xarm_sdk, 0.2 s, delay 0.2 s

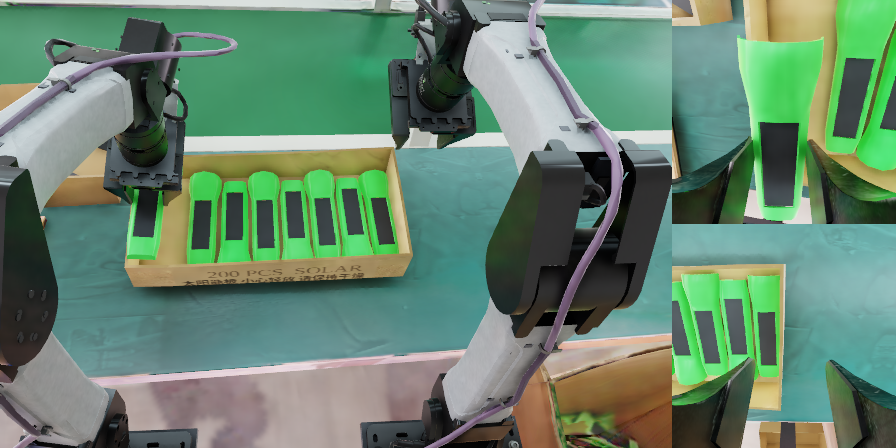R 386 -196 187, 45 2 -89, 3 -100 0, 57. L 327 183 127, 34 14 -93, 3 -99 -14, 40. Camera -124 3 718, 56 -11 -82, -6 -99 9
right.set_servo_cartesian([385.7, -195.7, 187.5, -179.8, -27.0, 1.9])
right.set_gripper_position(559)
left.set_servo_cartesian([326.9, 182.8, 127.4, -171.7, -20.1, -1.1])
left.set_gripper_position(390)

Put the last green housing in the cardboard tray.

right.set_servo_cartesian([385.6, -195.7, 187.6, -179.8, -26.9, 1.9])
right.set_gripper_position(570)
left.set_servo_cartesian([348.1, 177.0, 121.2, -170.1, -22.7, -0.9])
left.set_gripper_position(270)
